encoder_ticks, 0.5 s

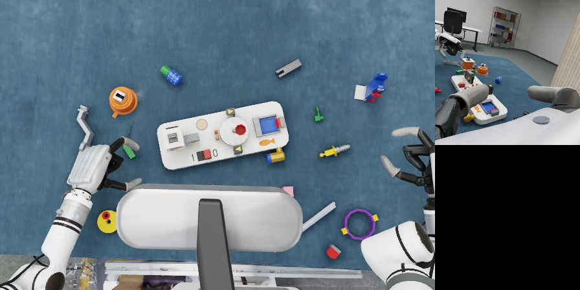R joints 45 -123 -90 -71 26 127 112, 338 -305 219, 39 92 7, 89 -40 22, 43, tips -3 89 131, -16 126 153, -14 79 81, -30 80 71, -46 83 61. L joints -3 -83 -15 -92 93 49 -13, 309 228 99, 12 -89 -45, 99 13 1, 63, tips 3 79 136, 19 136 150, 18 80 82, 34 81 71, 54 79 71. Camera 199 41 1120, 15 0 -99, 1 -100 0
2565,648,1022,1236,2348,3493,3322,43,-3,89,131,-16,126,153,-14,79,81,-30,80,71,-46,83,61,2013,1103,1872,1003,3110,2610,1900,63,3,79,136,19,136,150,18,80,82,34,81,71,54,79,71

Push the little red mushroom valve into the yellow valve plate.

2565,648,1022,1236,2348,3493,3322,48,-2,90,130,-16,125,152,-14,79,81,-30,80,71,-46,83,61,2065,1185,1935,995,3199,2646,1960,69,3,79,136,19,136,150,18,80,82,34,81,71,54,79,71
